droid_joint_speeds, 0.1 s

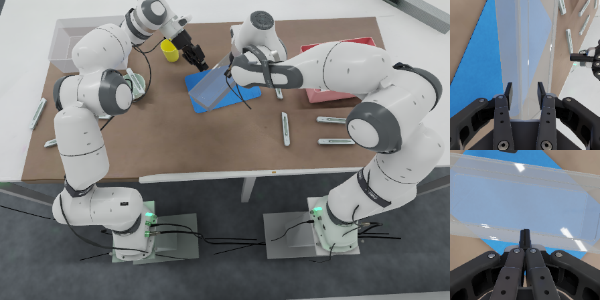R joints 12 11 23 -116 2 145 -22, 534 -10 126, 21 27 -94, 83 -56 2, 0. L joints -4 43 -18 -72 -31 90 32, 588 101 97, -50 -57 -65, -44 -48 76, 40. Camera -156 20 1026, 37 0 -93, -4 -100 -2

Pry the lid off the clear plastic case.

[0.05, 0.05, -0.02, -0.10, -0.06, 0.15, 0.12, 1.00, -0.04, 0.24, -0.04, 0.28, 0.02, -0.06, -0.05, 0.54]
